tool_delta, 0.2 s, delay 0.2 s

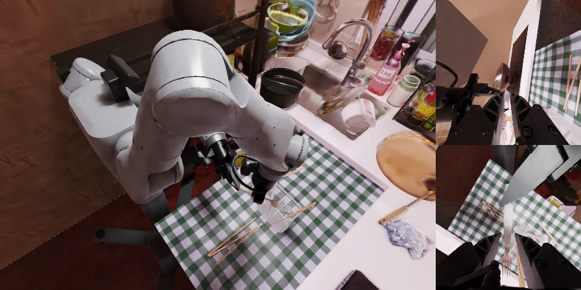R 120 684 342, -12 99 4, 32 0 95, 25. L 67 674 359, 42 20 -88, -27 96 9, 8. Camera 966, 0 79 61, 100 0 0

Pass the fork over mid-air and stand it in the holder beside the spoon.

R490486458500493500501 L500500500500500500492
